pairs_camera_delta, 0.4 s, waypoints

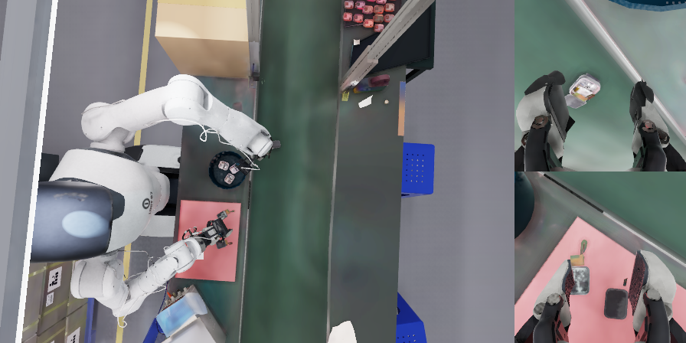R -134 231 1157, 65 -36 67, 52 86 -3, 55. L -4 -98 1208, -2 6 100, -76 -65 2, 57. Camera 1281, 0 -5 -100

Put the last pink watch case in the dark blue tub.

R: position x=+10 y=-36 z=-11 rotation rx=+1.6 ry=+3.4 rz=-2.2 grip=+1 | L: position x=+33 y=-20 z=+27 rotation rx=-1.6 ry=-0.5 rz=+27.9 grip=+1
